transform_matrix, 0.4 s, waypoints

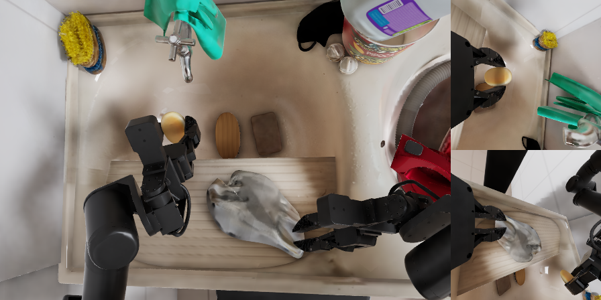R 207 -20 13, -27 68 -69, 96 9 -28, 18. L 430 243 49, 66 16 -73, 23 -97 -1, 54. Camera 299 -1 850, 10 17 -98, 2 -99 -16
right matrix: 0.130 0.955 -0.265 0.207 0.730 0.089 0.678 -0.020 0.671 -0.282 -0.686 0.013; gripper: 0.018
left matrix: 0.716 0.225 0.661 0.430 0.161 -0.974 0.158 0.243 0.680 -0.007 -0.733 0.049; gripper: 0.054

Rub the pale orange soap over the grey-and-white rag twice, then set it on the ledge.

right matrix: 0.132 0.955 -0.265 0.207 0.731 0.087 0.677 -0.020 0.670 -0.283 -0.686 0.012; gripper: 0.019
left matrix: 0.707 0.212 0.675 0.425 0.150 -0.977 0.150 0.238 0.691 -0.005 -0.723 0.058; gripper: 0.013
